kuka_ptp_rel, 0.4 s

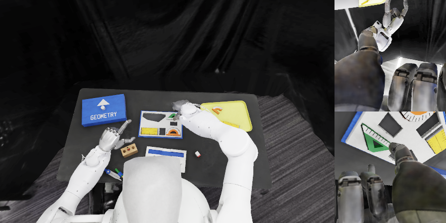R joints 92 -19 -37 63 -62 -2 -17, 581 -81 59, -1 15 -99, -100 5 2, 49, tips -50 -68 201, -48 -126 200, -22 -77 99, -3 -78 93, 16 -85 82. L joints 5 -49 64 95 -120 -44 26, 441 162 173, 62 -70 -35, 58 10 81, 94, tips -63 42 199, -66 152 196, -28 75 100, -8 77 94, 9 86 86. Camera 78 -28 1154, 43 -1 -90, -1 -100 0

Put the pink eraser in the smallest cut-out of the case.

R: PTP_REL {A1 1.19, A2 -0.53, A3 0.19, A4 1.20, A5 0.23, A6 0.63, A7 -0.47}
R: GRIP(52.3)
L: GRIP(96.0)
